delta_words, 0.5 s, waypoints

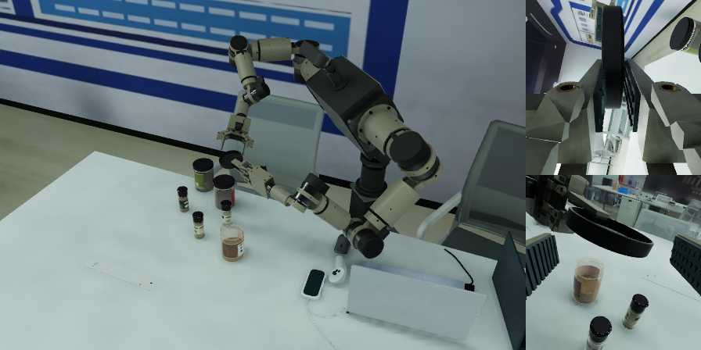R -110 976 1582, -13 16 -98, -97 -23 9, 74. L -92 985 1503, -65 0 76, 18 97 15, 12. Camera 1276, 0 56 83, 100 0 0

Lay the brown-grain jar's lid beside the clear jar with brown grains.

R near 1 tipnear 2 cw 4 tipright 13 open 1 L up 1 tipnear 8 tipleft 10 close 12
